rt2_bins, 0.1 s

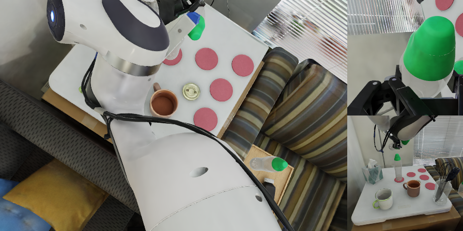R 798 88 326, 41 -72 -56, -32 46 -83, 60. Camera 456 216 852, 17 -15 -97, -2 -99 14

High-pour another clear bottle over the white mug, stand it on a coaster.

0 130 118 125 123 138 134 195
